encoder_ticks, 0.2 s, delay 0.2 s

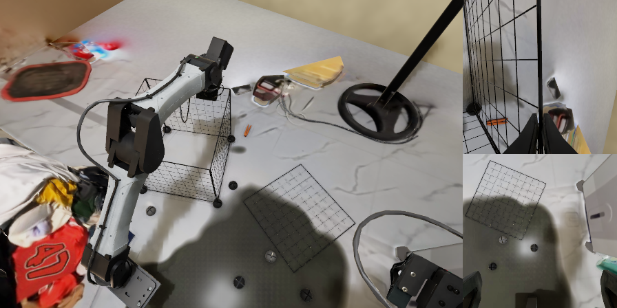R joints -13 77 98 -84 -6 -11, 274 -273 515, 46 1 -89, 1 -100 -1, 98. L joints 6 139 128 -45 -27 -104, 584 373 328, 44 51 -74, 71 30 63, 6. Camera 113 -39 897, 44 29 -85, 55 -84 0
1901,2928,3162,1090,1977,1919,98,2118,3633,3505,1536,1740,862,6

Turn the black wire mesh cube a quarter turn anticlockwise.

1901,2928,3162,1090,1977,1919,98,2121,3664,3530,1547,1719,874,0
